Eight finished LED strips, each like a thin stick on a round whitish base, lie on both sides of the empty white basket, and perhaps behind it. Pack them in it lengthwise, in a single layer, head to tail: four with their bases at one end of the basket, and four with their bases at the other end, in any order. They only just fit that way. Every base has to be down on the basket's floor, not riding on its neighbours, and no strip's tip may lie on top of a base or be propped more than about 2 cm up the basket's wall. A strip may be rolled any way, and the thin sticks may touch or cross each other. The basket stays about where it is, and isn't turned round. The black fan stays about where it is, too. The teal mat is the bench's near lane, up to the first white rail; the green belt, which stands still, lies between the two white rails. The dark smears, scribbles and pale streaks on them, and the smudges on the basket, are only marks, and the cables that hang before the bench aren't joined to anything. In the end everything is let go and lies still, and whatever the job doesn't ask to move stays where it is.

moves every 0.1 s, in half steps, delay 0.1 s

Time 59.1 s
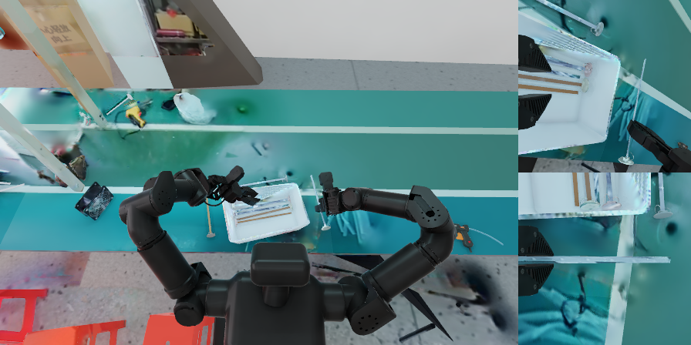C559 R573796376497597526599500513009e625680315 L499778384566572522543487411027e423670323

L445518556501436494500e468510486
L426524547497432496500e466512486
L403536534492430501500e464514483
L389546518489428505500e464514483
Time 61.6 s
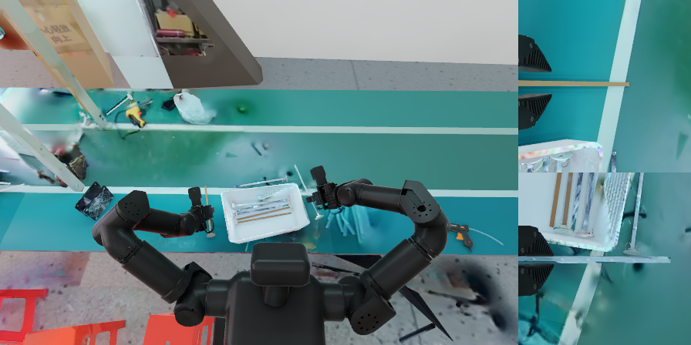C559 R560793389481591536592504539009e619679320 L440805376490590542598500522027e405679314

R411486535513446508491e460494531
R407488519511440505491e456494531
R407494502507438505491e454496533
R415500485502436500491e454500533
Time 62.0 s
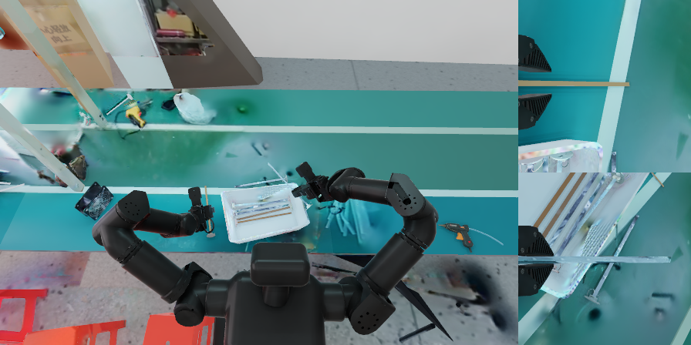C559 R541789395461586532568505573009e612677325 L440805376490590542598500522027e405679314

R425506472499436496491e452502530
R434510462497436494491e452502528
R449516453495438491491e454504527
R466518449493442489491e457506525
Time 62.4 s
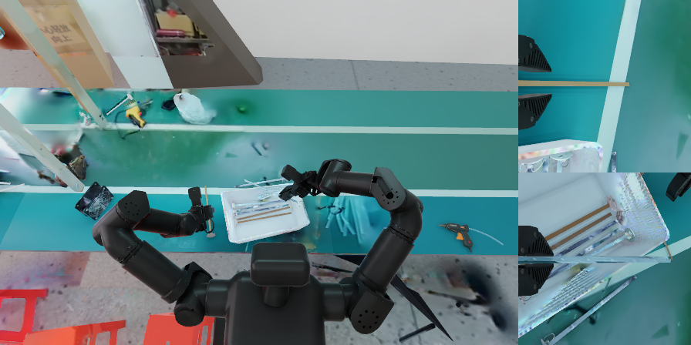C559 R526790387453588507523505597009e602677331 L440805376490590542598500522027e405679314

R478518451492448487491e459506521
R490518454492454485491e461506519
R497516461492460487491e466508516
R502514468491468489491e472508513
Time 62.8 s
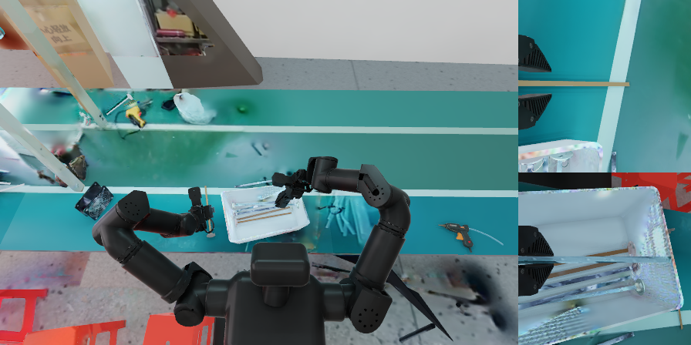C559 R524793378462592488493510599009e595678335 L440805376490590542598500522027e405679314

R503510478495476489491e479506509
R501508488497486494491e487504506
R499504494498494498491e494502503
R500504498
